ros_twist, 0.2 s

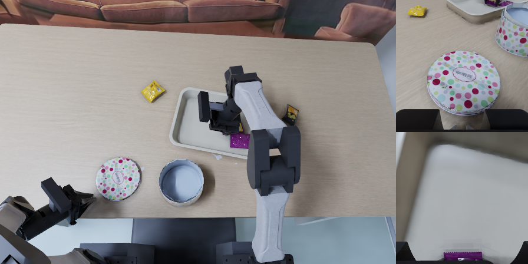R 434 -156 18, -4 33 -94, 100 5 -3, 46. L 195 273 17, 60 -63 -49, -72 -70 1, 12. Camera 51 -35 838, 41 -2 -91, -1 -100 2

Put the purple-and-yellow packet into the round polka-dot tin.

right_twist: {linear: {x: 0.031, y: 0.060, z: -0.010}, angular: {x: 0.00, y: -0.06, z: 0.00}}
right_gripper: {position: 0.029}
left_twist: {linear: {x: 0.000, y: 0.000, z: 0.000}, angular: {x: 0.00, y: 0.00, z: 0.00}}
left_gripper: {position: 0.012}
